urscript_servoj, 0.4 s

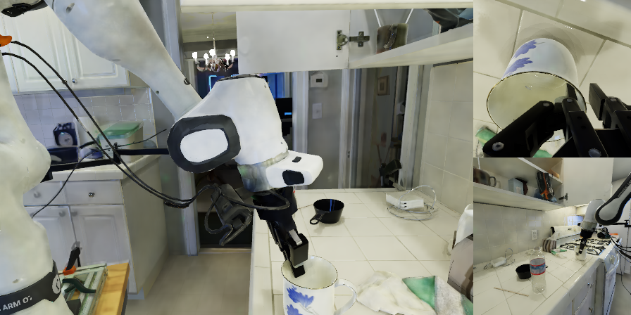R joints -2 -2 -12 -148 0 162 -13, 489 -125 82, 24 -5 -97, 1 100 -5, 22. Camera 293 -529 390, 23 95 -22, 97 -25 -5
servoj([-0.0408, -0.0352, -0.2162, -2.5907, -0.0010, 2.8226, -0.2337])
rq_move(192)

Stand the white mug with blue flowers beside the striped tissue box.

servoj([-0.0371, -0.0192, -0.2167, -2.5805, 0.0484, 2.8265, -0.2566])
rq_move(254)
